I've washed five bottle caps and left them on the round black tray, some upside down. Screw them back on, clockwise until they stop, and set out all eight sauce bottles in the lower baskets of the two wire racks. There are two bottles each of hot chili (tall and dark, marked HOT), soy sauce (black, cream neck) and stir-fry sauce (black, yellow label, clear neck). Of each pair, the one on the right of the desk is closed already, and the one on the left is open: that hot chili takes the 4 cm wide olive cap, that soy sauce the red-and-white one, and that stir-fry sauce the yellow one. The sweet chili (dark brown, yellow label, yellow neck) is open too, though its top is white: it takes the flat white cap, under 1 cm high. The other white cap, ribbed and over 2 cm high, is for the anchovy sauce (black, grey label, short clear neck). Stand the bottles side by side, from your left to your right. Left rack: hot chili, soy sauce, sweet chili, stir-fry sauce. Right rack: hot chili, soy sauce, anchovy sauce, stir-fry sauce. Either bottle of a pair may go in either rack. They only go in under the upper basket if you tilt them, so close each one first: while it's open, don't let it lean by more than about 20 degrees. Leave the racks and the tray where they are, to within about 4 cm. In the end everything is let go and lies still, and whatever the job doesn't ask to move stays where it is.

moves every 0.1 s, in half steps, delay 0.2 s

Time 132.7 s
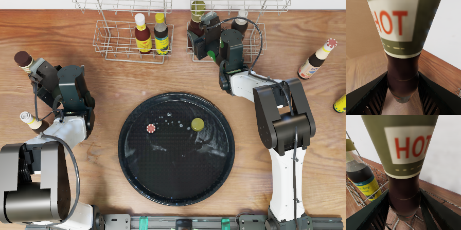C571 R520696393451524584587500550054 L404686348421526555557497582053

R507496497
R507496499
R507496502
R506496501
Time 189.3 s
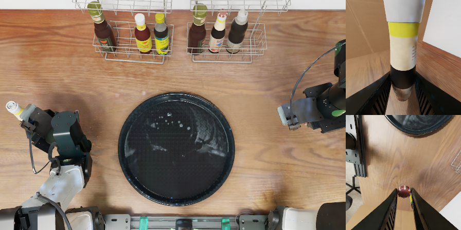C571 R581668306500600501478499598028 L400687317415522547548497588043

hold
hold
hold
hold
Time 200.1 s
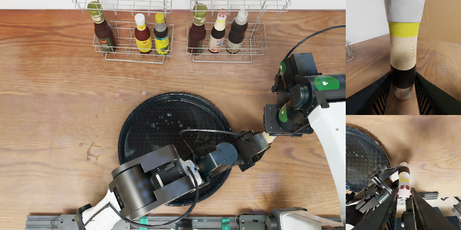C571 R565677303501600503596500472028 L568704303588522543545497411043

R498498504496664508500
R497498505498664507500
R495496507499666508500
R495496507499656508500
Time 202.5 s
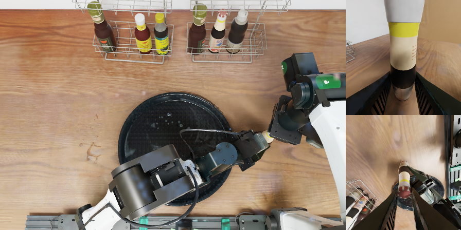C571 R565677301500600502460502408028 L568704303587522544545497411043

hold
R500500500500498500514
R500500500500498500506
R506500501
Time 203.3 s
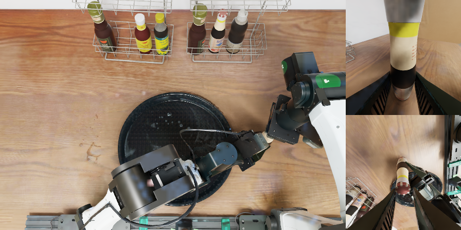C571 R563676301495600501460499408034 L568704303588521543544497410043

R554448500510482481540 L497452503
R597460496515462467523 L497404503
R633464492522446457500 L497368505502496493490
R655488503528432439500 L486372511506490488490
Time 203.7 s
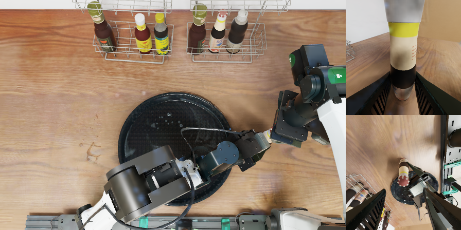C571 R568668301498600503467502406075 L567701302587526542544498410043

R662516513528424423500 L478390520509486485490
R664562511517424406500 L442432539508474488490
R665590510511426396500 L407470557507462492490
R657606509504430388500 L364498577506454495490
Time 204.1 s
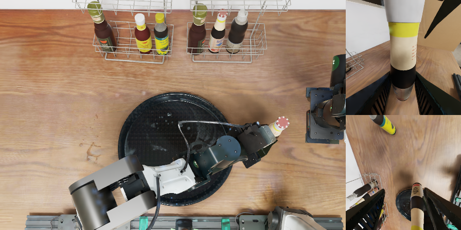C571 R594670310528587540508539408077 L563680303587516547548498412043

R647616507499436385500 L339508597505448496490
R626618503490442387500 L327510602506446498490
R607622498483446390500 L330506595506450495490
R575616506475452409500 L333506586507454497490
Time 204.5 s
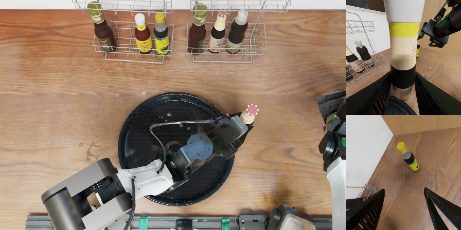C571 R617680318556550566552541425077 L542679314576511564565499424043

R549612512470456429500 L333510584506454498490
R526584520473468457500 L333514579504456499490
R516560520478480479500 L336514574504458499490
R507524512490490490500 L336514571503460500490
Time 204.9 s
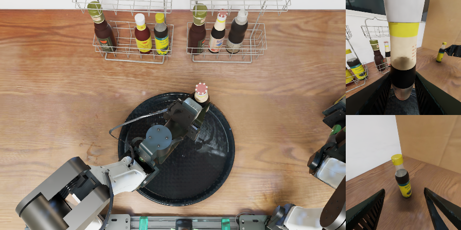C571 R630697323558529576578508437077 L510677331554504584584499446043

R513492507500498490500 L341514567503464500490
R512488498501502494500 L344512568502464499490
R512494496 L347512568502464499490
R511494494 L360522572499464498490
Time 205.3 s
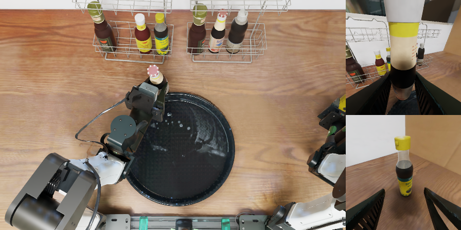C571 R630699325556530577580504441077 L485675343534498594594499466044

R511494494 L371526582497464497490
R508496494 L407520591499470496490
R506496495 L435508594502476496490
R505496496 L466506582502486496490
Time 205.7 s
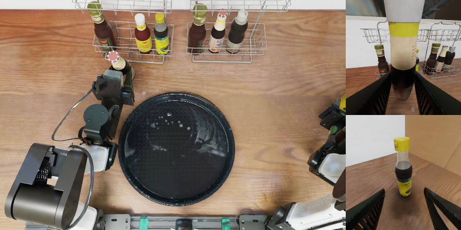C571 R631698325556530577580503440077 L462676356513497599599499487044

R503496497 L479510566499490496490
R502496499 L483518542495492497490
R502496499 L483524527493492498490
R502496499 L481522518495492497490
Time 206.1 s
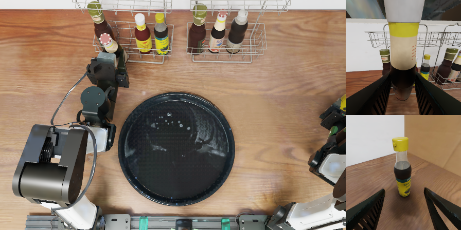C571 R631698325557530577580503440077 L461675364512494599599499488044

R500496500 L481522518495492497490
R500496500 L481520518495492497490
L481520518495492497490
L484518513496494495490
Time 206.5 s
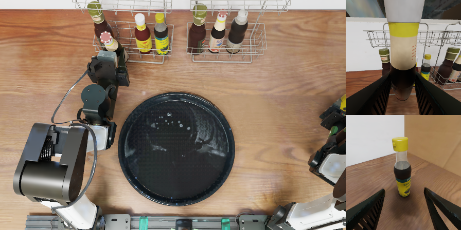C571 R631698325557530577580503440077 L461675365511495599599499489044

L489510506
L495504504
L498496501
L501496502
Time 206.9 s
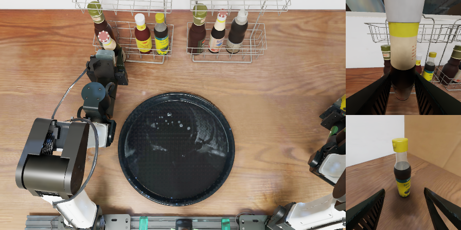C571 R631698325557529577580503440077 L459678367508497600600497492044

hold
hold
hold
hold
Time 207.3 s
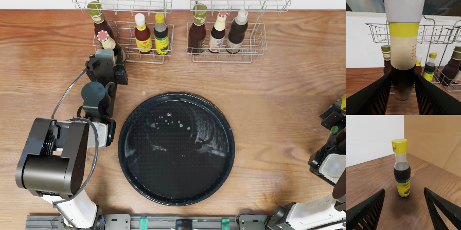C571 R631698324557529577580503440077 L459678367508497600600496492043

hold
R511508520 L503500516506500501490
R524514539 L505500532513500500490
R534522552500500500484 L508504558518500500490
R536532551498500501484 L509510575523500500490
R527532540497500503492 L506520575518500500490
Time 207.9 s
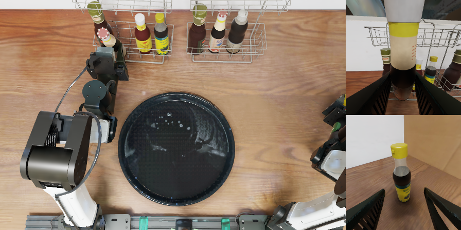C571 R635697329558527577579503439070 L460676372508488599600496492043

R521528532 L505528566514500501490
R511524517 L503532544504500502490
R506524508 L501530527
R500524503495500504500 L503526516498500504490
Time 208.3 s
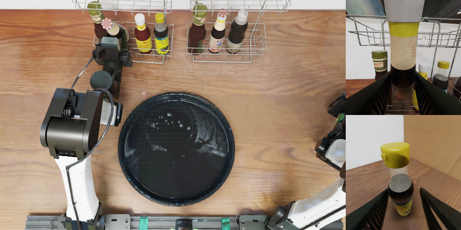C571 R639699335558526577579503439062 L461682385508480598600496491043

R500524503 L504526515498500504490
R498524501495500504500 L503530513497500503490
R498524501495500504500 L503536513
R498520501 L503538513495500504490
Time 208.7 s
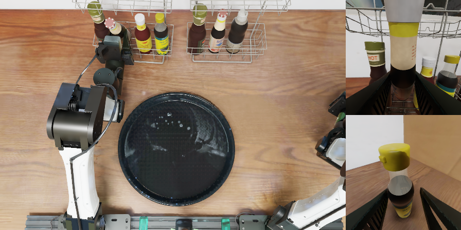C571 R639699335558527577579503439062 L461686387508481598600496492043

R501510502 L503536513
R500504503 L502530519
L503528526503500503490
L503510526495500504490
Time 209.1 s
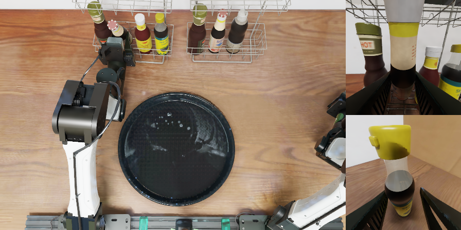C571 R640701335558528576579503439062 L461693391508483598600496492043

L503494526487500503490
L501494514475500505490
L501480504475500505490
L503474503477502503490
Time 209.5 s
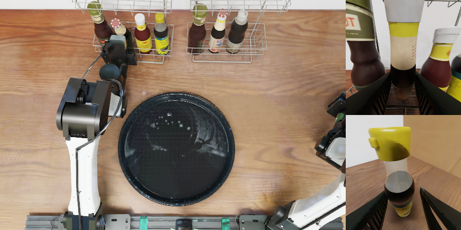C571 R640702335558528576579503439062 L462699395507493599600497492043

L501466504480502504490
L501468502478502502490
L501472502478502502490
L500486500483502501490
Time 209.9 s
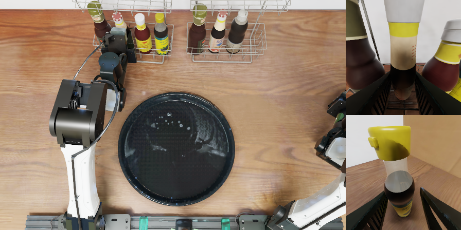C571 R640702335558528576579503439062 L462700396507511599600497493043

L502500499486502501490
L500498497492502499490
L501498494494502499490
L501498492
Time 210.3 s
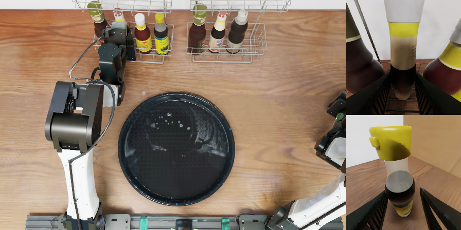C571 R639702335558528576579503439062 L462701397507519598600498494043

L502498493
L502496493
L502498493
L502496493
L502496493
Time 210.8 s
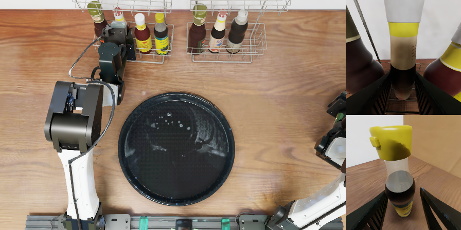C571 R639702335558528576579503439062 L462701397507520598600497494043

L502496493
L502498493
L501498494
L502498496
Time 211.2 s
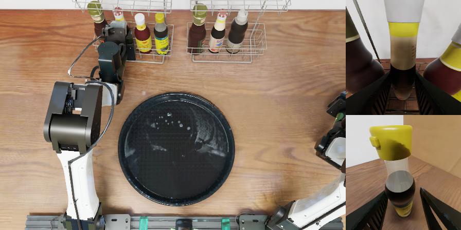C571 R639702335558528576579503439062 L462701396508521597600497493043

hold
hold
hold
hold
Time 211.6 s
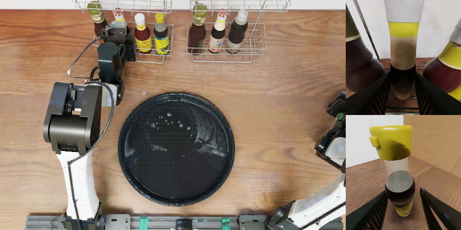C571 R639702335558528576579503439062 L462701396508522597600497493043

R497502503 L500500500500500500514
R492502506 L500500500498500501511
R492502506 L500500500500500500510
R498500504 L499518498
L499534473491500502500
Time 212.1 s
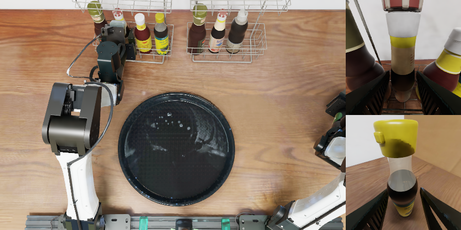C571 R638702336557529577580503440062 L462696396508518598600497493054

L497536448491500502500
L493530418491500502500
L493510405
L494498410498500501538
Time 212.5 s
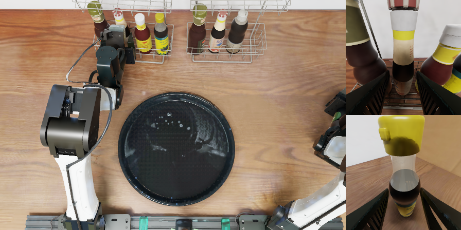C571 R638702336558529576579502439062 L461700389508521598600497493054

L496500416496500501538
L496494413496500501518
L496484406
L497478420
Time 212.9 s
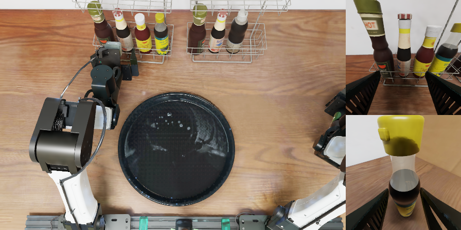C571 R638702336558529576579503439062 L459697372508521598600497493091

L498486440
L499502467
L502516483493498501500
L504520492493498501500
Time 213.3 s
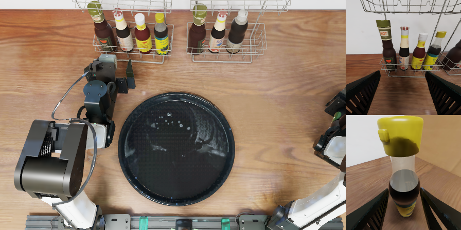C571 R638702336558529576579503439062 L458691363508518598600497493091

L502522493493498501500
L505522493493500501500
L505522493493500501500
L503520495493500501500
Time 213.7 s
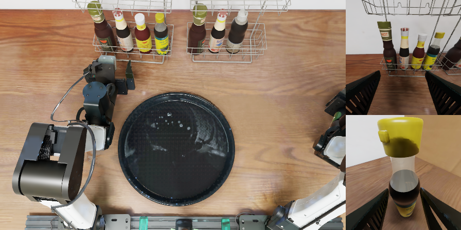C571 R638702336558529576579503439062 L458692363508519598600497493091

L502514496
L500510497
L500506500
L500504500
